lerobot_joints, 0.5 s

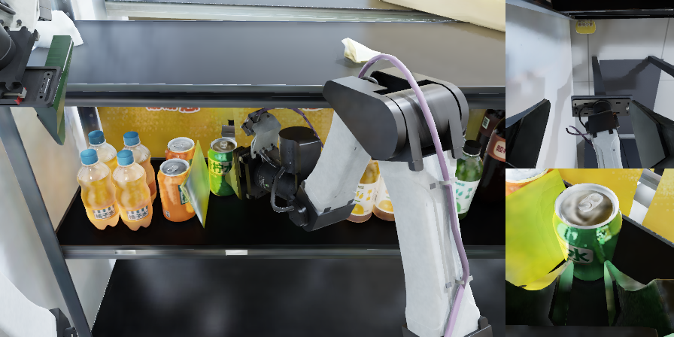R joints 25 120 47 64 -16 -2, 441 29 64, 74 65 -15, 66 -75 -1, 34. L joints 16 71 99 -93 8 16, 190 272 308, 44 -2 -90, -2 -100 1, 87. Camera -246 -4 566, 81 0 -58, 0 -100 0
{"right_j1.pos": 25.5, "right_j2.pos": 120.2, "right_j3.pos": 46.8, "right_j4.pos": 64.3, "right_j5.pos": -15.9, "right_j6.pos": -2.0, "right_grip.pos": 39, "left_j1.pos": 16.3, "left_j2.pos": 71.1, "left_j3.pos": 99.0, "left_j4.pos": -93.0, "left_j5.pos": 8.2, "left_j6.pos": 15.8, "left_grip.pos": 100}

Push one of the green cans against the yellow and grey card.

{"right_j1.pos": 26.4, "right_j2.pos": 123.0, "right_j3.pos": 48.9, "right_j4.pos": 63.0, "right_j5.pos": -17.7, "right_j6.pos": -2.6, "right_grip.pos": 39, "left_j1.pos": 16.3, "left_j2.pos": 71.1, "left_j3.pos": 99.0, "left_j4.pos": -93.0, "left_j5.pos": 8.2, "left_j6.pos": 15.8, "left_grip.pos": 100}
